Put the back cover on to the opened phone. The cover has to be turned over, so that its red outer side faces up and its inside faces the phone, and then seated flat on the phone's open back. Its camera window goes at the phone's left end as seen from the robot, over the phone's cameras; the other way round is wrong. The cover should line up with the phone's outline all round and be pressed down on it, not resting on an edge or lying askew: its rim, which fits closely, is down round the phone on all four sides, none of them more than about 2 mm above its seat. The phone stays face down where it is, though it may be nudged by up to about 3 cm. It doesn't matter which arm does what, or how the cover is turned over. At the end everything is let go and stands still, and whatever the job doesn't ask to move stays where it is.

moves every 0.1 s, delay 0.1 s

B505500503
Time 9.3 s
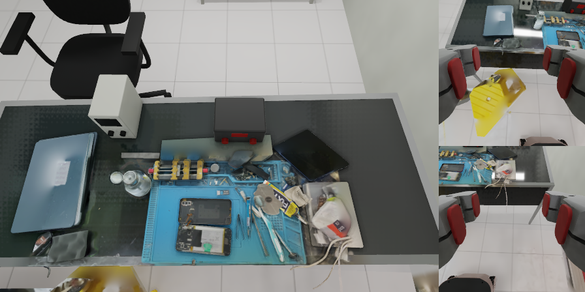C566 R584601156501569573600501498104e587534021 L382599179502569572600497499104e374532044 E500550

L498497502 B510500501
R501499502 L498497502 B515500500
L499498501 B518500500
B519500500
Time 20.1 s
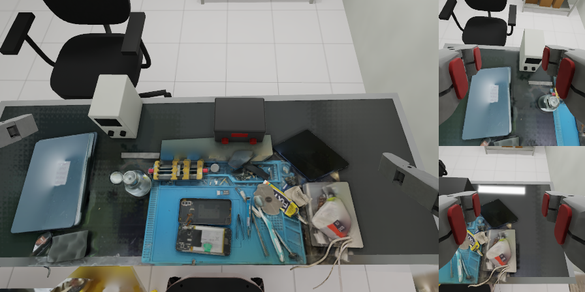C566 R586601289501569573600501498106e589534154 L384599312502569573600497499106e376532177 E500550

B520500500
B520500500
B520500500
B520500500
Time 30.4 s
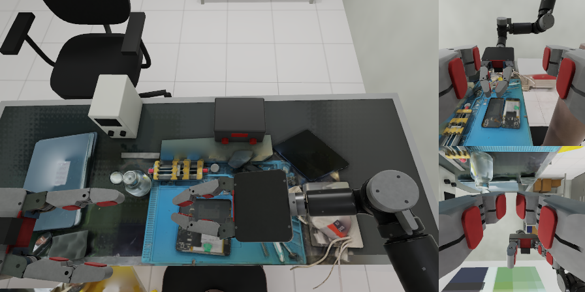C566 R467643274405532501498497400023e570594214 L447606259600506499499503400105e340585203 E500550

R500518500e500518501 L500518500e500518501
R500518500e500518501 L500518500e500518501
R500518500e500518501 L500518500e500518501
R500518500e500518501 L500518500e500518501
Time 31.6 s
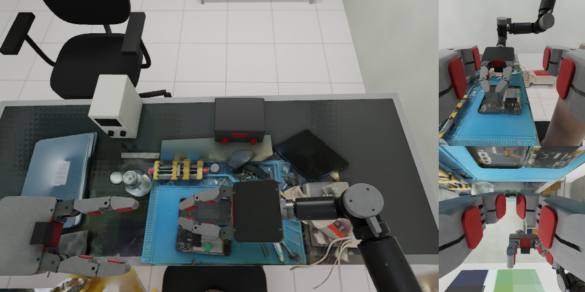C566 R467662273405532501498497400024e570613214 L447624259600506499499503400105e340603203 E500550

R500503500e500504501 L500502501e499504501
R500503500e499506500 L500502500e499504500
R500503500e499507500 L500503500e498505500
R499503500e500505500 L500504500e499504501
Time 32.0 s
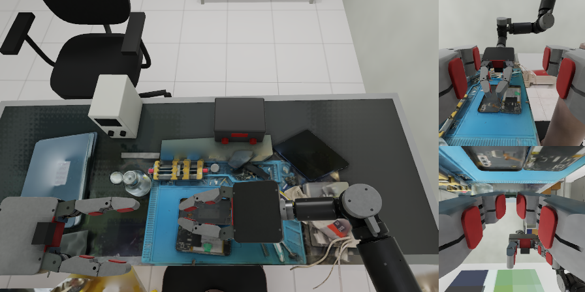C566 R467663274405532501498497400023e570614214 L447625259600506499499503400105e340604203 E500550

R500503500e500504501 L500502500e499503500
R500503500e499505500 L500502500e499504500
R500502500e499506500 L500503500e499505500
R500503500e500504501 L500504500e500504500
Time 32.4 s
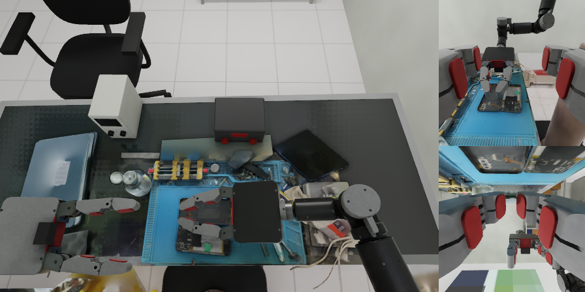C566 R467664274405532502498497400023e570615214 L447626259600506499499503400106e340605203 E500550

R500503500e500503501 L500503500e500503501
R500503500e500504501 L500502500e499504500
R500503500e499506500 L500502500e499504500
R500503500e499507500 L500503500e498505500
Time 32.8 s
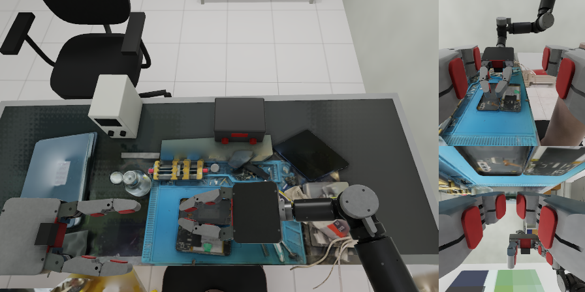C566 R467665273405532501498497400023e570615214 L447627259600506499499503400106e340606203 E500550

Re500504501 L500503500e499503501
Re500502501 Le499501501
Re499502501 Le499501501
Re499502501 Le500502500
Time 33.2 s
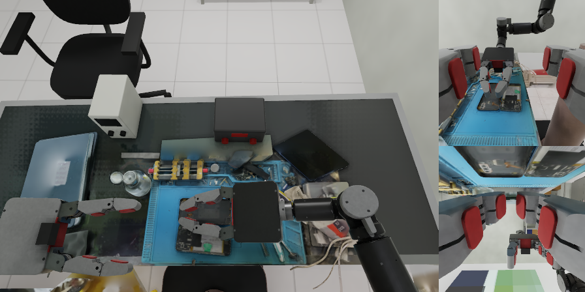C566 R467665274405532501498497400023e570616214 L447628259600506499499503400105e340607203 E500550

Re500502501 Le500502500
hold
hold
hold
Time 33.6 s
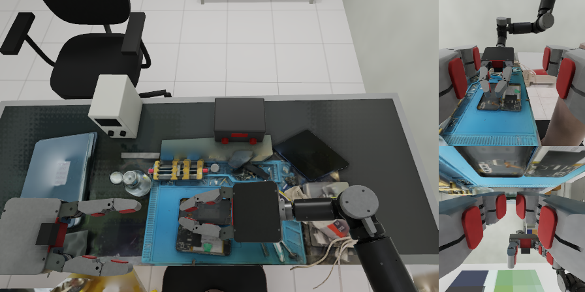C566 R467665274405532501498497400023e570616214 L447628259600506499499503400106e340607203 E500550

hold
hold
hold
hold
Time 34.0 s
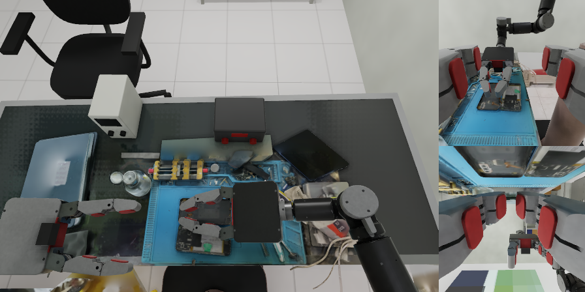C566 R467665274405532501498497400024e570616214 L447628259600506499499503400106e340607203 E500550

hold
hold
hold
hold
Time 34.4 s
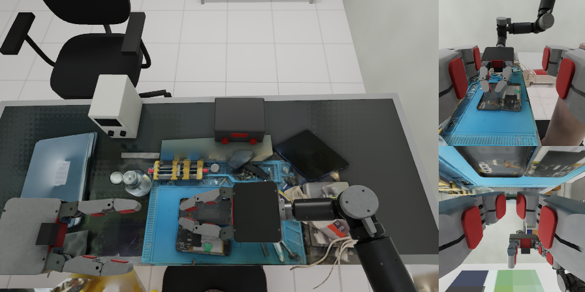C566 R467665274405532501498497400024e570616214 L447628259600506499499503400106e340607203 E500550

hold
hold
hold
hold
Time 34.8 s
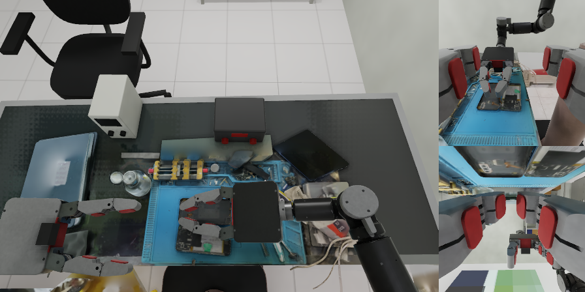C566 R467665274405532501498497400023e570616214 L447628259600506499499503400105e340607203 E500550

hold
hold
hold
hold
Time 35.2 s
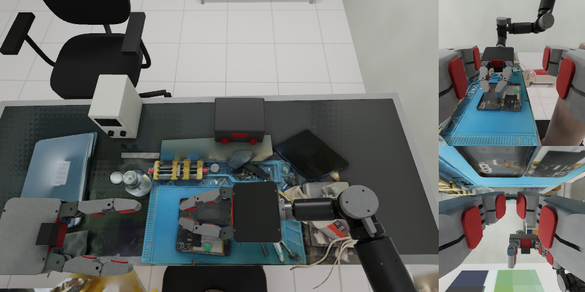C566 R467665274405532501498497400023e570616214 L447628259600506499499503400106e340607203 E500550

hold
hold
hold
hold
hold
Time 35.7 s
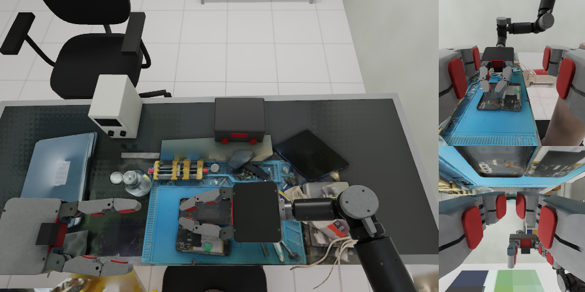C566 R467665274405532501498497400023e570616214 L447628259600506499499503400105e340607203 E500550

hold
hold
hold
hold
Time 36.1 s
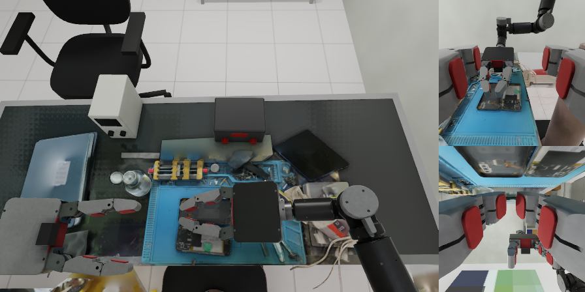C566 R467665274405532501498497400024e570616214 L447628259600506499499503400106e340607203 E500550

hold
hold
hold
hold
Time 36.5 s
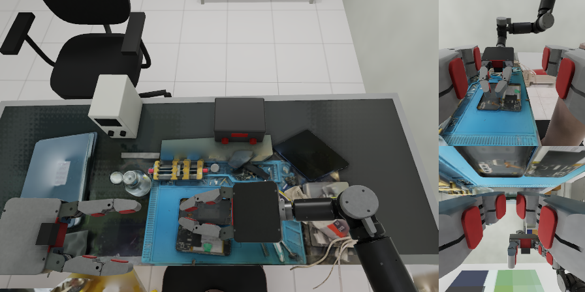C566 R467665274405532501498497400024e570616214 L447628259600506499499503400106e340607203 E500550

hold
hold
hold
hold
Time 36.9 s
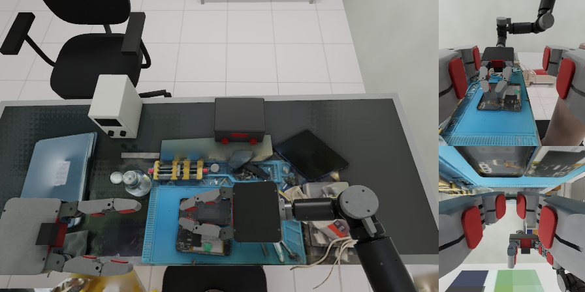C566 R467665274405532501498497400024e570616214 L447628259600506499499503400105e340607203 E500550

hold
hold
hold
hold
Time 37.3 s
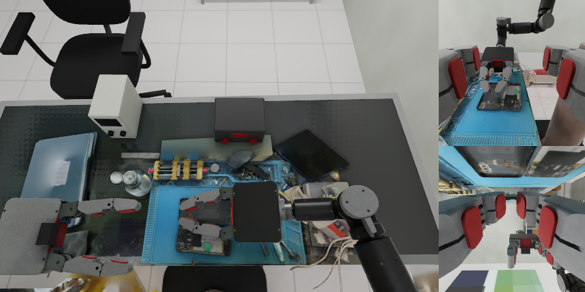C566 R467665274405532501498497400023e570616214 L447628259600506499499503400105e340607203 E500550

hold
hold
hold
hold
hold
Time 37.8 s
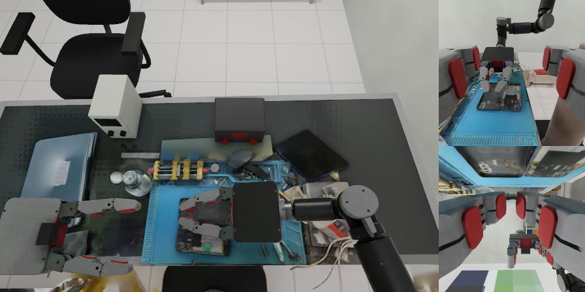C566 R467665274405532501498497400023e570616214 L447628259600506499499503400105e340607203 E500550

hold
hold
hold
hold
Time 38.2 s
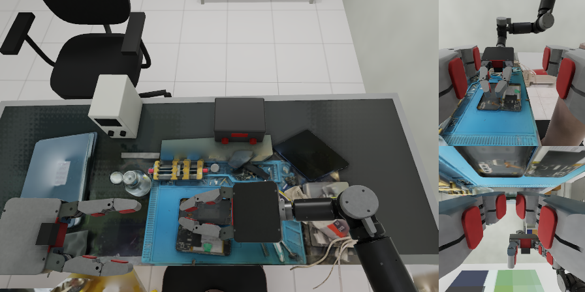C566 R467665274405532501498497400024e570616214 L447628259600506499499503400106e340607203 E500550

hold
hold
hold
hold
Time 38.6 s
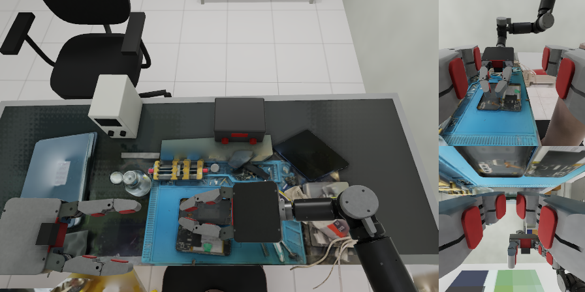C566 R467665274405532501498497400024e570616214 L447628259600506499499503400106e340607203 E500550

hold
hold
hold
hold
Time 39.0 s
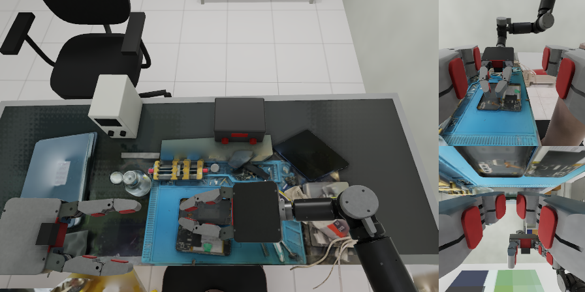C566 R467665274405532501498497400024e570616214 L447628259600506499499503400106e340607203 E500550

hold
hold
hold
hold
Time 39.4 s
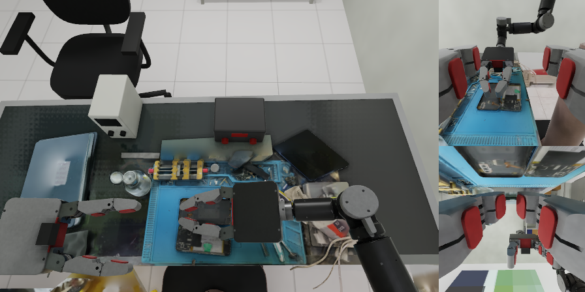C566 R467665274405532501498497400023e570616215 L447628259600506499499503400105e340607203 E500550

hold
R495508506499502500500
R490516513499503500500
R492516510
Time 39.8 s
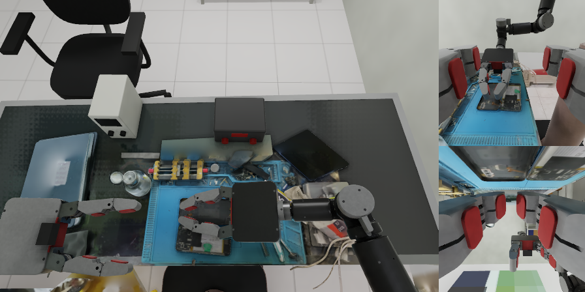C566 R466670276405532503495497400023e570615216 L447628259600506499499503400105e340607203 E500550

R495514506500501500500
R498510503
R500505501
R493502500
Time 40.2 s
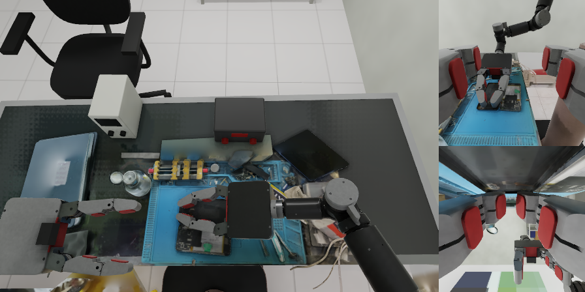C566 R464673277405532504495497400023e569612221 L447628259600506499499503400106e340607203 E500550

R486501501
R481500501
R480500501e496494509
R480500500e497492510
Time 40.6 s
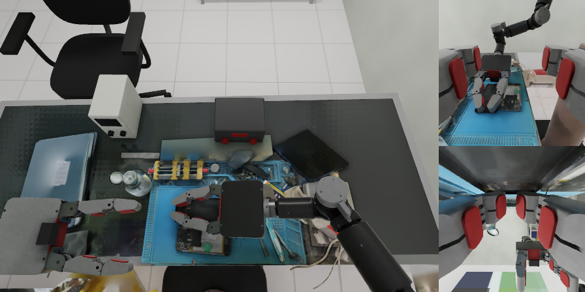C566 R457673279405532505494496400024e567609224 L447628259600506499499503400106e340607203 E500550

R481501500
R486499500
R491499500
R497497500
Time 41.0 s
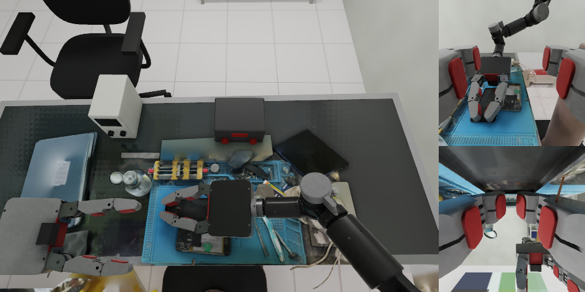C566 R451674279405532505494497400023e566607227 L447628259600506499499503400105e340607203 E500550

R501494500
R509493501
R516494499
R511498500e513510493
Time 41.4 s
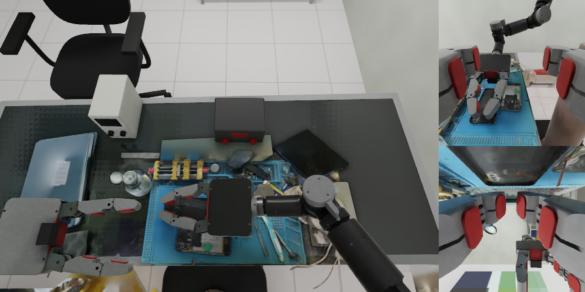C566 R454670279405531505494497400023e566610224 L447628259600506499499503400105e340607203 E500550

R503501500e509504499
R501503498
hold
hold
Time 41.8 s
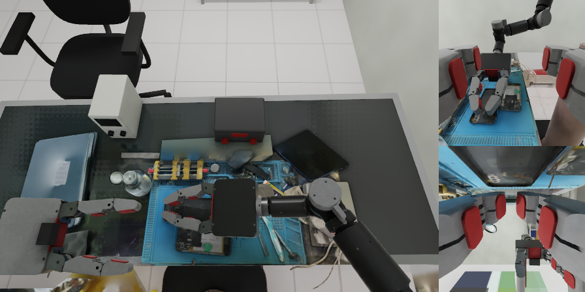C566 R454670279405531504494497400023e569611222 L447628259600506499499503400106e340607203 E500550

hold
hold
hold
hold
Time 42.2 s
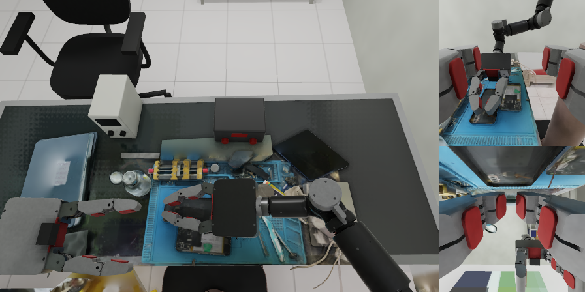C566 R454670279405531504494497400023e569611222 L447628259600506499499503400106e340607203 E500550

hold
hold
hold
hold
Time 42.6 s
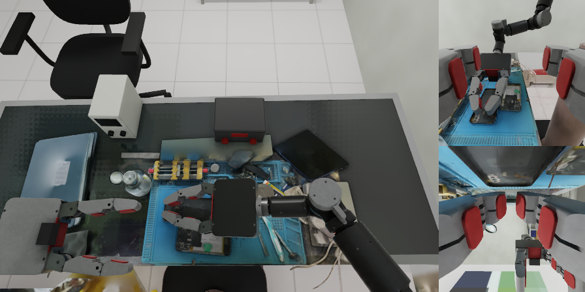C566 R454670279405531504494497400023e569611222 L447628259600506499499503400105e340607203 E500550

hold
hold
hold
R500500500500500500540
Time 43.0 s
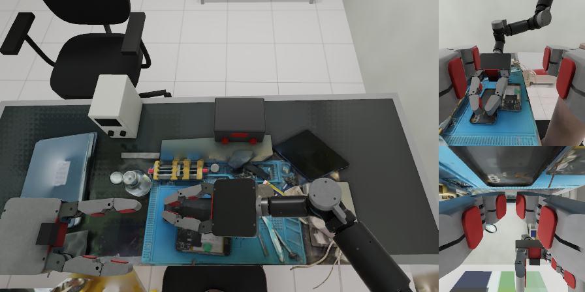C566 R454670279405531504494497400024e569611222 L447628259600506499499503400105e340607203 E500550

R500500500500500500540
R500501500500500500540
R500500500500500500527
R500500500500500500508
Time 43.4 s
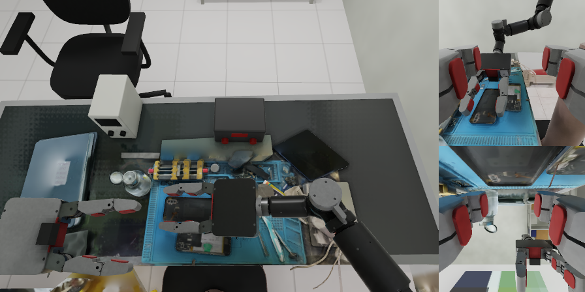C566 R454670279405531504494497400086e569611222 L447628259600506499499503400105e340607203 E500550

hold
hold
hold
hold
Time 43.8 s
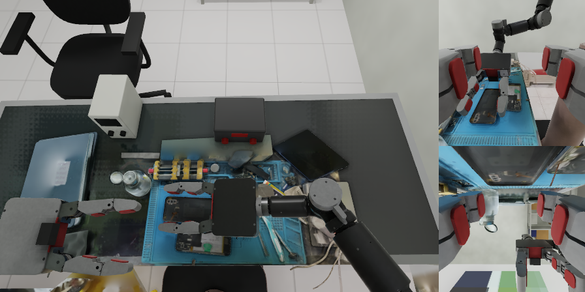C566 R454670279405531505494497400091e569611222 L447628259600506499499503400106e340607203 E500550

hold
hold
hold
hold
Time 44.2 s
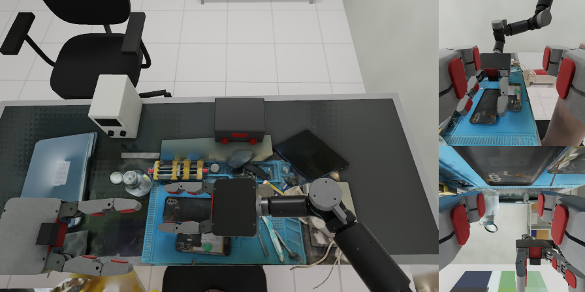C566 R454670279405531505494497400091e569611222 L447628259600506499499503400105e340607203 E500550

hold
hold
hold
hold
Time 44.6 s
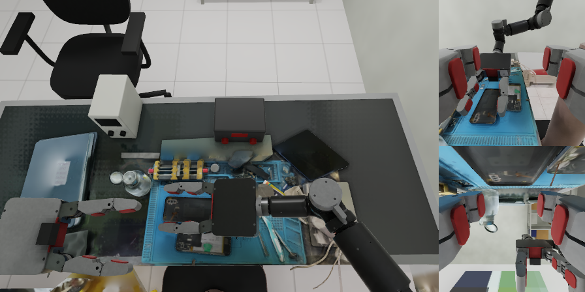C566 R454670279405531505494497400091e569611222 L447628259600506499499503400105e340607203 E500550

hold
hold
hold
hold
hold
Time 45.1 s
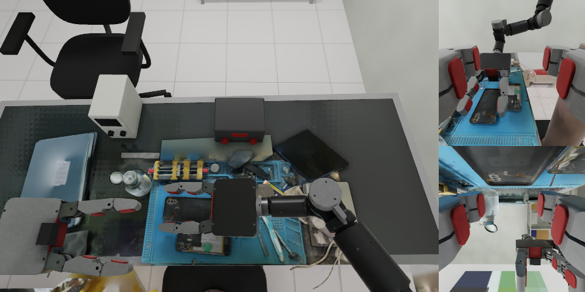C566 R454670279405531505494497400091e569611223 L447628259600506499499503400105e340607203 E500550

R500503501
R501505501
R502508500500501500500
R501508502
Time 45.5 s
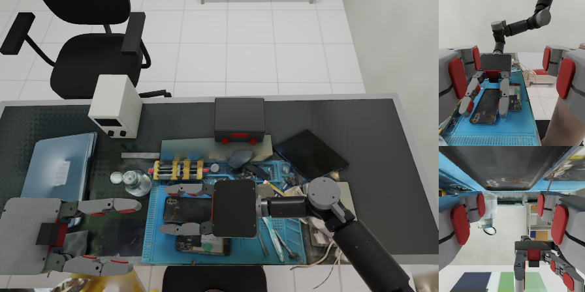C566 R455672279405532505494497400091e569610224 L447628259600506499499503400105e340607203 E500550

R501507501
R501506500
R501503501
Re504504498
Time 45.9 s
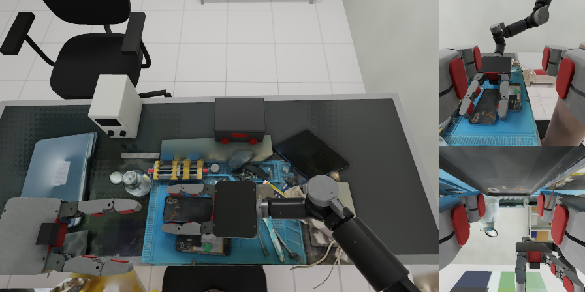C566 R455674279405531505494497400091e569609226 L447628259600506499499503400106e340607203 E500550

Re504505496
hold
hold
hold
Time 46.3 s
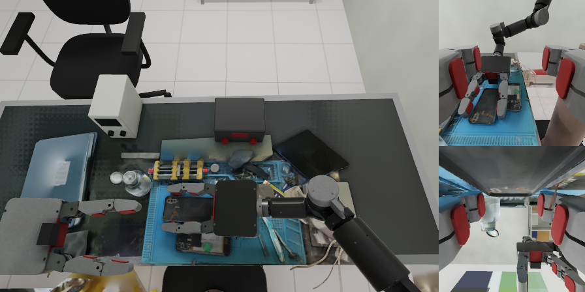C566 R455674279405531506493497400091e570610225 L447628259600506499499503400106e340607203 E500550

hold
hold
hold
R500500500500501500479e500504495
R500500500500501500479e500504495
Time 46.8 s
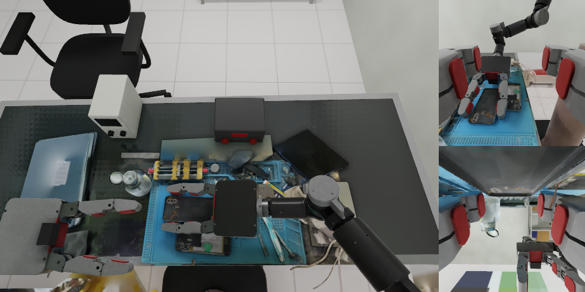C566 R455674280405531506493497400076e570610225 L447628259600506499499503400106e340607203 E500550

hold
R500500500500500500507
hold
hold
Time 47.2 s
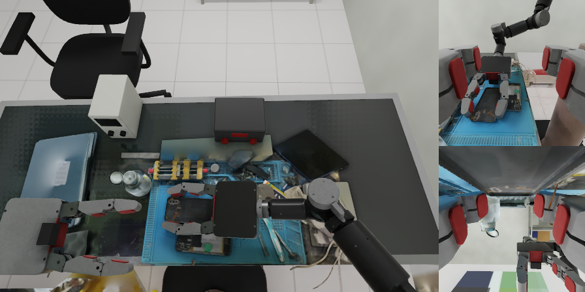C566 R455674279405531506493497400071e570611224 L447628259600506499499503400106e340607203 E500550

hold
hold
hold
hold
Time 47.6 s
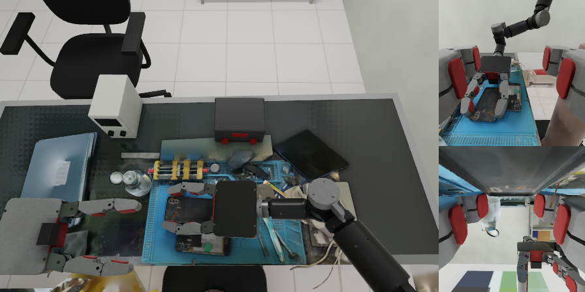C566 R455674279405531506492497400070e570611224 L447628259600506499499503400105e340607203 E500550

hold
hold
hold
hold
